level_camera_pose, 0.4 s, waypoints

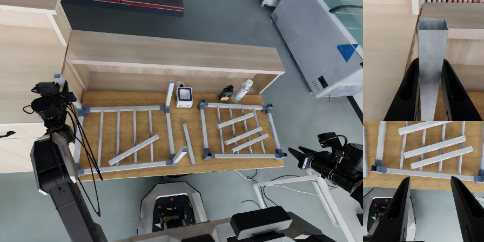R 519 518 166, -10 71 69, 99 0 15, 43. L -377 644 433, -14 5 99, 99 1 14, 20. Camera 947, 16 89 42, 98 -18 0
R630630292490571569599500515043 L406661358486505599599501514020

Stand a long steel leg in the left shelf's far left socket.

R630629292489571569599500516044 L405662358486508599599500514000
